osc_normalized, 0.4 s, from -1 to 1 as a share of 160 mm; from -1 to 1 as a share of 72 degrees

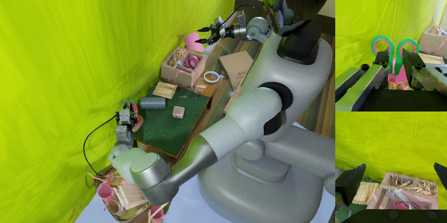R 420 -325 288, 92 27 -28, 28 -96 1, 92. L 551 133 152, 50 -86 -9, -87 -50 0, 19. Camera 21 735 1042, 30 -56 -77, -88 -47 0

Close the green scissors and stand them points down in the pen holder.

[0.000, 0.000, 0.000, 0.000, 0.000, 0.000, -1.00, -0.006, -0.004, -0.109, -0.001, 0.006, -0.004, 0.31]
